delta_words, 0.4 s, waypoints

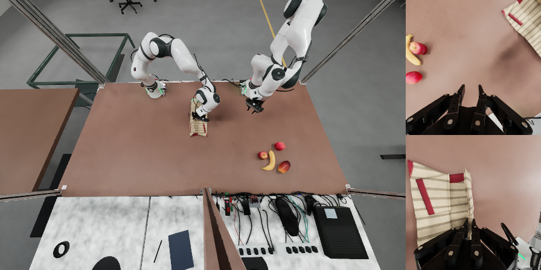R -77 959 524, -51 86 1, -86 -51 0, 12. L 393 797 506, 0 100 0, -72 0 69, 39. Camera 1040, 0 94 35, 100 0 0

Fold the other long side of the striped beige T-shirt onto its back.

R near 2 tipaway 0 close 9 L right 0 tipaway 0 close 1
